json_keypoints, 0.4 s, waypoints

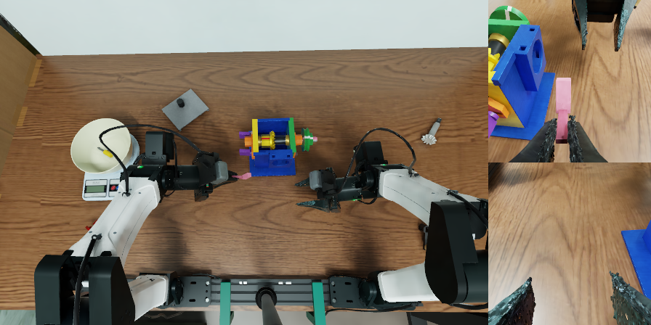R 236 -84 90, -2 92 -38, 100 2 -1, 48. L 265 91 147, 13 -89 -43, -99 -13 -2, 5. Camera 68 33 799, 34 4 -94, 0 -100 -4
{"right": {"points": [238.1, -195.3, 136.1, 201.8, -85.0, 90.4, 270.1, -83.9, 89.8]}, "left": {"points": [249.9, 198.0, 199.3, 253.0, 89.3, 147.0, 278.0, 92.7, 147.6]}}

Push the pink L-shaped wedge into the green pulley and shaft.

{"right": {"points": [237.8, -195.3, 136.1, 201.6, -85.1, 90.4, 269.8, -84.0, 89.8]}, "left": {"points": [235.4, 148.3, 130.3, 227.8, 33.5, 94.7, 247.8, 34.0, 94.6]}}
